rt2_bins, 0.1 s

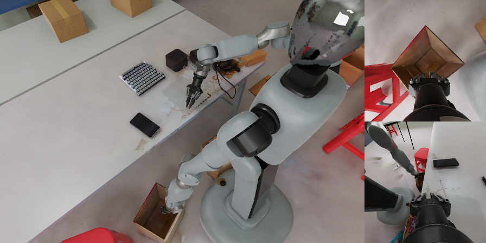R 444 31 50, -15 56 -82, 99 13 -9, 17. L 221 419 -463, 19 14 -97, -40 -90 -20, 16. Camera -152 625 1105, 42 -39 -82, -68 -74 0

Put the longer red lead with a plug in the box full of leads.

0 143 133 123 108 119 137 212 128 128 128 128 128 128 212
